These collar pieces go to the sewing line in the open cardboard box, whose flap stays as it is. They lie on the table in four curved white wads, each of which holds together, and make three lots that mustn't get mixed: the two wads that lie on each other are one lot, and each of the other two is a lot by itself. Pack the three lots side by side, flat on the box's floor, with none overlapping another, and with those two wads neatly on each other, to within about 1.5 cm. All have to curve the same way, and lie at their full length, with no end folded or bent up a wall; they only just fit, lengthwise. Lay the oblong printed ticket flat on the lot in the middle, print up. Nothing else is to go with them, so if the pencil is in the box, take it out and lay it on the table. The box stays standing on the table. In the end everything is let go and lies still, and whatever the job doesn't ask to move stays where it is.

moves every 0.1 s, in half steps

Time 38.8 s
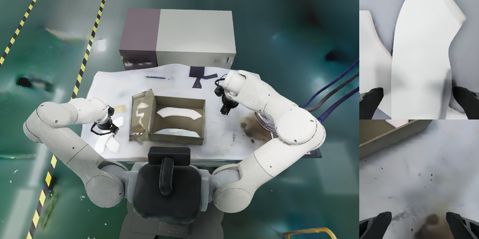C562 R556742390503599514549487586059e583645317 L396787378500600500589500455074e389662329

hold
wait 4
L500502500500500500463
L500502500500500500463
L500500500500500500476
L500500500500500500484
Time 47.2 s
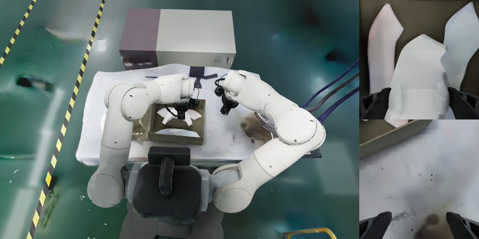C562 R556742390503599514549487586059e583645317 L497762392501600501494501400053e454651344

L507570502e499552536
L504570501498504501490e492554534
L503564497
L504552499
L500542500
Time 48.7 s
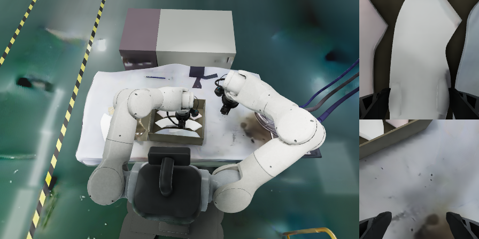C562 R556742390503599514549487586059e583645317 L498787393500600500492500400053e454669353

L500506500
hold
hold
hold
L499502498500500500514
L499500498500500500510
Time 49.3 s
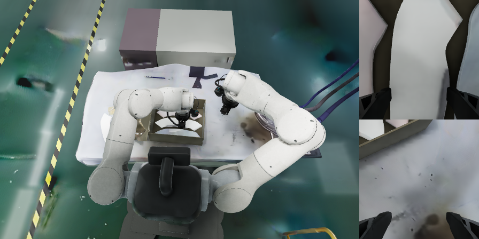C562 R556742390503599514549487586059e583645317 L498787393500600500492500400059e454670353

L499500498500500500507
hold
hold
hold
L500452500
L500406500504500499500
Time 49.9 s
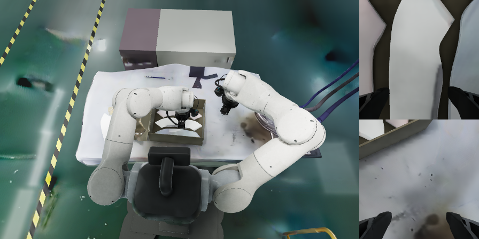C562 R556742390503599514549487586059e583645317 L498781393500600500492500400063e453666352

L493384504508494498500
L482390495506490498500
L464414493506480498500e439442474
L450442489506474498500e434456477
L440468484504470499500
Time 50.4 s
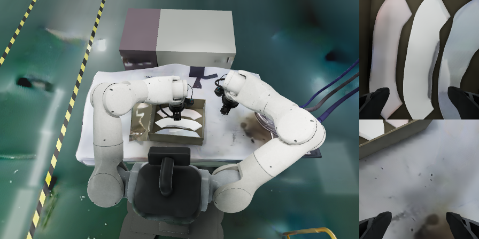C562 R556742390503599514549487586059e583645317 L489759392502600507510507401063e440650345

L436478485504466499500
L432486484504464499500
L430490485504466499500e465468469
L430490485504466499500e474466464
L429488489506466500500
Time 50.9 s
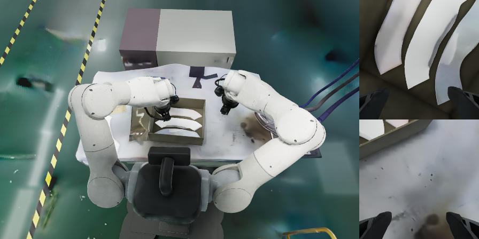C562 R556742390503599514549487586059e583645317 L472755389501599512541510410063e429642337

L431490487506466498500
L432490486505464496500
L431492487503464497500e476476464
L431492487503466497500e480476464
L429492487504464499500
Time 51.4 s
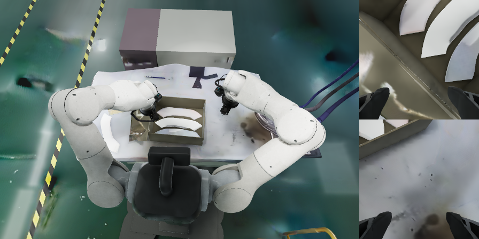C562 R556742390503599514549487586059e583645317 L454753386499599516569512429063e421637329

L431494487503464497500
L431496489503466497500
L431496487501464497500
L432498486501464497500
L431498489501466497500
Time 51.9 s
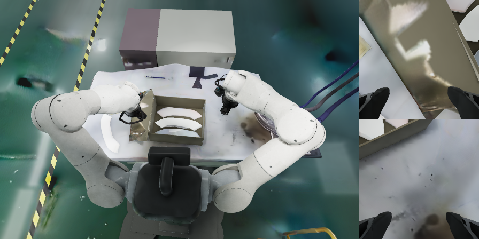C562 R556742390503599514549487586059e583645317 L438752384497598517587511452063e414635322

L431500489501466496500
L431500489501464496500
L433502488501464497500
L431504489501464497500
L431510489501464497500e467510481
